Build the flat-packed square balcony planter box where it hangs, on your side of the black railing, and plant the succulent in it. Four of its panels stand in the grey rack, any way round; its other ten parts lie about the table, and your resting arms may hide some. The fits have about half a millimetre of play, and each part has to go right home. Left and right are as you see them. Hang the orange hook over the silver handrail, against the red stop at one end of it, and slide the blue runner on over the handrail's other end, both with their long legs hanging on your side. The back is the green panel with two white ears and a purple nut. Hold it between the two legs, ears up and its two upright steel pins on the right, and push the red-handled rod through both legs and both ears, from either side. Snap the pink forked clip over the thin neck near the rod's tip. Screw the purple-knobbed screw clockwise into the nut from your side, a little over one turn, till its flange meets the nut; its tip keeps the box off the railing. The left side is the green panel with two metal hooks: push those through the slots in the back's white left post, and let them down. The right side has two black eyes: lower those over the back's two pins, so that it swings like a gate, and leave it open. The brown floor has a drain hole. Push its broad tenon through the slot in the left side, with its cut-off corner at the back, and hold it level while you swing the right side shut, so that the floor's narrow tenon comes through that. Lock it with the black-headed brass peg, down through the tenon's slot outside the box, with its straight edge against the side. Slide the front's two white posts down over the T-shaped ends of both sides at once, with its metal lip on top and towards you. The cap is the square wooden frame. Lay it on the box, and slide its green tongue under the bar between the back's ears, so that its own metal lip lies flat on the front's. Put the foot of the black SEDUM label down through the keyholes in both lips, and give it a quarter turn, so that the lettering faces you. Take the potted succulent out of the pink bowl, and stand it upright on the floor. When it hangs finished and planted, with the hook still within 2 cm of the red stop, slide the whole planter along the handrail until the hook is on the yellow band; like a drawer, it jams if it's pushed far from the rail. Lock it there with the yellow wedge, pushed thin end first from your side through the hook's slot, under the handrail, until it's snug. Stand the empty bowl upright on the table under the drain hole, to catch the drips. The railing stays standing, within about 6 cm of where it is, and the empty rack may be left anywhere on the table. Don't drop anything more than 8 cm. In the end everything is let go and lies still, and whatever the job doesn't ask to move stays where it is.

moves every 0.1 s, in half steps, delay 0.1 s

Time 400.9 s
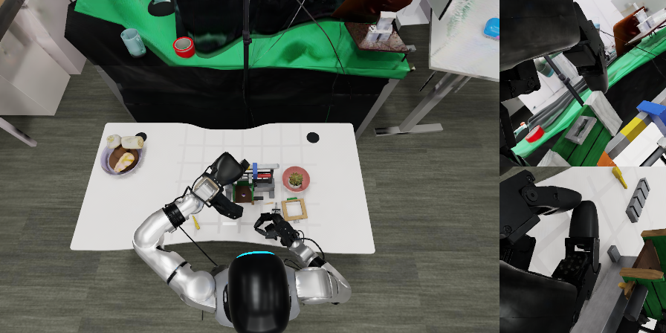C564 R500743300402511483484509598000e563718255 L483694339488591539410507457086e433671283

R500476516510502506500 L532548464487528503490
R500482513507502504500 L530544468489526501490
R501488508505500504500 L528544463487526503490
R499492504 L526544462487524503490
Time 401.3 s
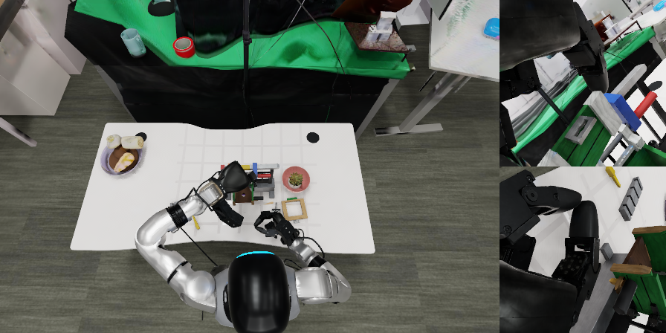C564 R499741301402509483484506599000e563718256 L488701334491593536404502471086e433673284

L525546461486522501490
L519532471490516499490
L515524476491514498490
L512520476491512498490
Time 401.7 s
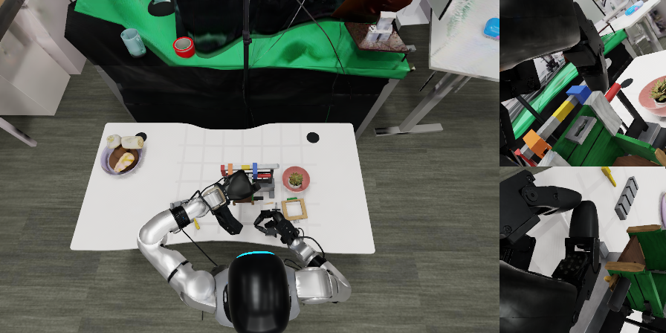C564 R499740302402509484484505599000e563718256 L491708329492595531402498482086e434675285

L512520476491510498490
L512518479491508498490
L513514482494508498490
L510512485494508498490
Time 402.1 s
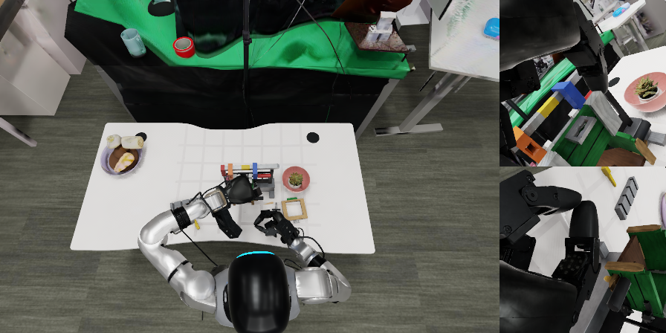C564 R499740302402509484484505599000e563718256 L492711326493596528401496487086e434676285

L510510485494506498490
L511510483493506496490
L510510485493506496490
L509508486495506496490
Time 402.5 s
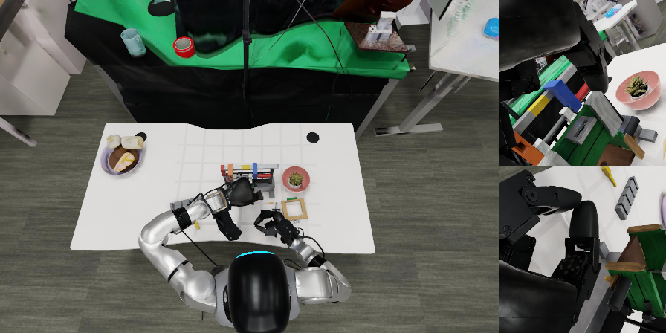C564 R499740302402509484484505599000e563718256 L493713324493596527401495491086e434677285

L508504491495504496490e498514499
L504500495
L505496497
L506492499
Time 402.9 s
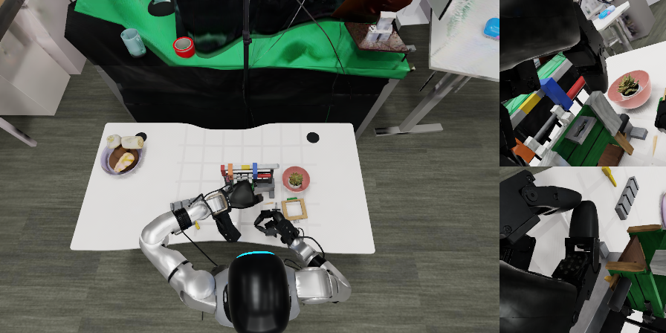C564 R499740302402509484484505599000e563718256 L493715322494597525400495494086e434678285

L506496499
L504496498
hold
hold
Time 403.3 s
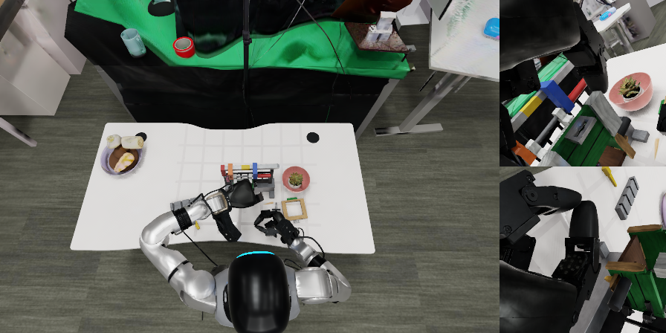C564 R499740302402509484484505599000e563718256 L493714323495596526400496493086e434679285

hold
hold
hold
L499506504
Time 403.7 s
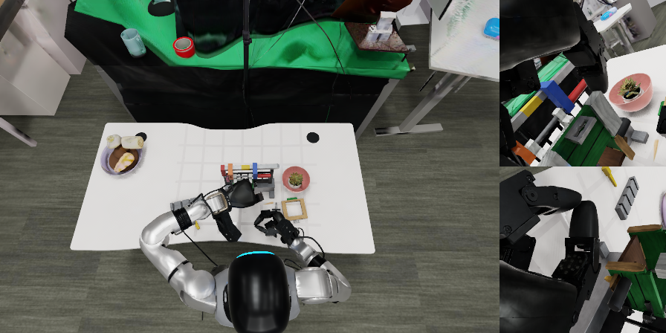C564 R499740302402509484484505599000e563718256 L493714323495597525400497493086e434679285

L499510507
L498510509498500499490
L497512510
L497516510498502499490
L499514507
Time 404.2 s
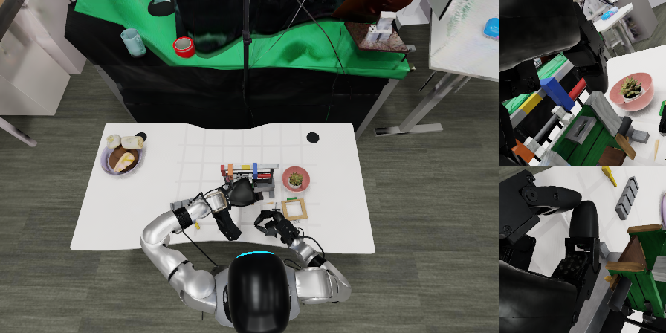C564 R499740302402509484484505599000e563718256 L493715324496597524400498492086e434679285

L497510503
L499506502
L499504502
hold
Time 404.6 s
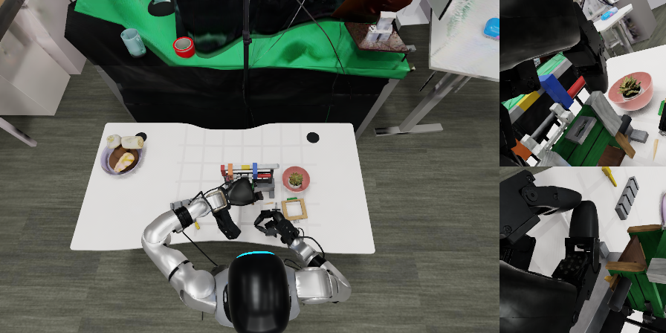C564 R499740302402509484484505599000e563718256 L493716325497597523400499493086e435680286

hold
hold
hold
hold
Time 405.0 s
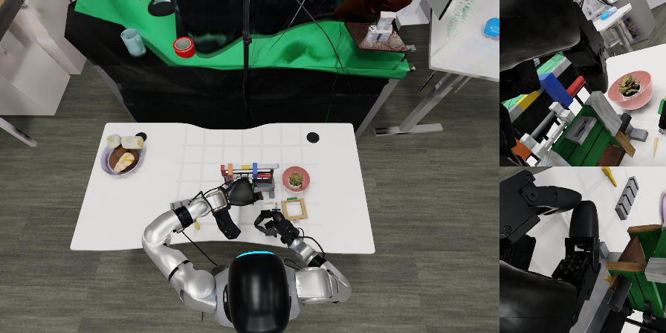C564 R499740302402509484484505599000e563718256 L493717325497597523400498493086e435680286

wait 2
L500498500500502500490
L499500502
L500502503
L500506503
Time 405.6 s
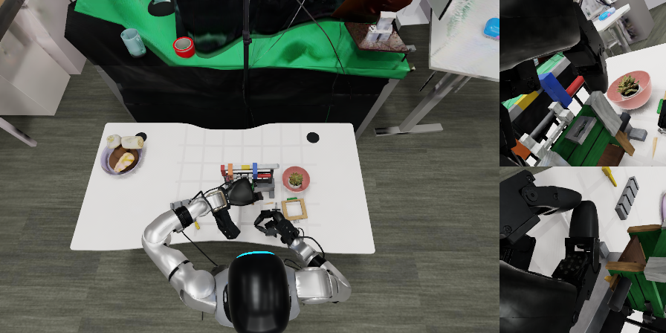C564 R499740302402509484484505599000e563718256 L493717325497597523400498494086e435680286

L500510500
L500512500
L498514499
L498512499
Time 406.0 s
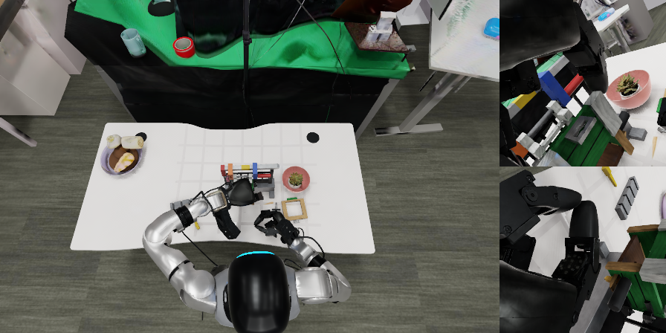C564 R499740302402509484484505599000e563718256 L493718325497597524400498495086e435681286

L498510499
L500508500
L500506500
hold
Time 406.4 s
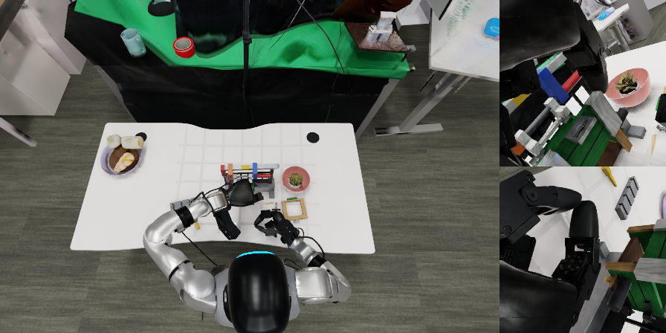C564 R499740302402509484484505599000e563718256 L493719325497597524400498495086e435681286

hold
hold
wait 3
L500508500
L500516500
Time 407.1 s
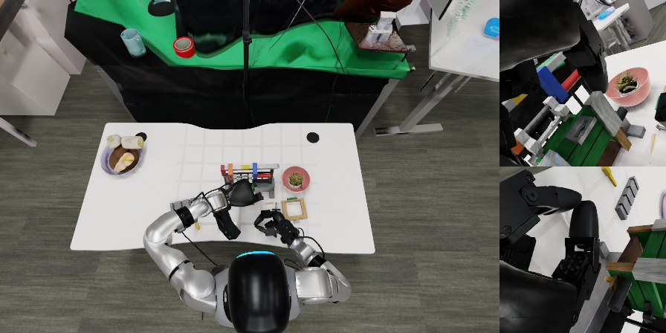C564 R499740302402509484484505599000e563718256 L493720325497597524400498494086e435682286

L499522502
L499526502
L499526502
L499524502502502501490
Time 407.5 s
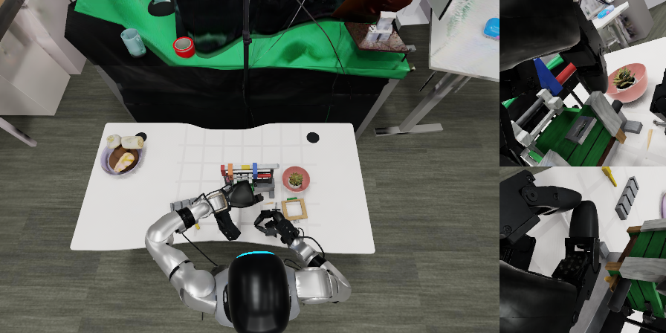C564 R499740302402509484484505599000e563718256 L493724325497597523400498494086e436683286

L499516502
L498514499
L498516499
L498520499
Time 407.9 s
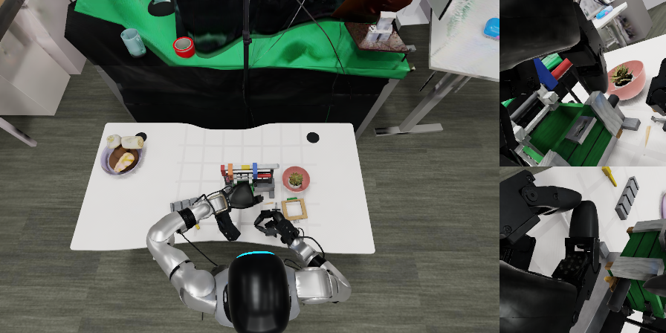C564 R499740302402509484484505599000e563718256 L493726325497597524400499495086e436685286

L498524499
L497520497
L494518498
L493518496496498505490
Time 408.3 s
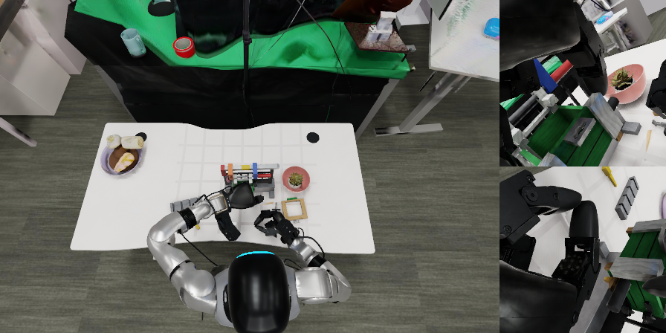C564 R499740302402509484484505599000e563718256 L494726325500597526400501496088e436685286

L493518496496498505490
L493518496496498505490
L493518496496498505490
L493518496496496505490
L493518496496496505490
L494518495496498505490
L494518495496498505490
L494518495496498505490
L494518495496498505490
L494518495496498505490
L494518495496498505490
L494518495496498505490
L494518495496498505515
L494518495496496505515
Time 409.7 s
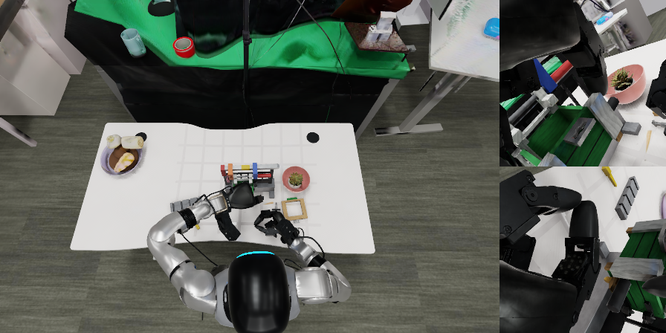C564 R499740302402509484484505599000e563718256 L494726325500597526400501497088e436685286

L494518495495496506512
L500504497499500502508
L501498498500502500506
L501498498500502500505
